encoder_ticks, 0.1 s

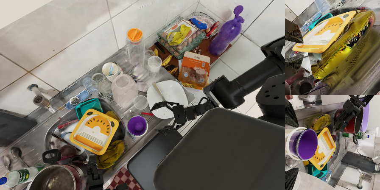R joints -34 -82 99 -139 -21 -6 -19, 225 -53 252, 49 78 -40, 87 -46 17, 84. L joints 32 82 -44 -136 -84 49 -22, 294 272 174, 77 -15 -62, -36 71 -61, 27. Camera 175 43 925, 24 -22 -95, -67 -75 0
1663,1120,3173,461,1807,1981,1829,84,2413,2980,1543,502,1087,2602,1795,27

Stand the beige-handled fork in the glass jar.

1582,1070,3115,548,1889,1934,2045,69,2413,2980,1543,502,1087,2602,1795,28
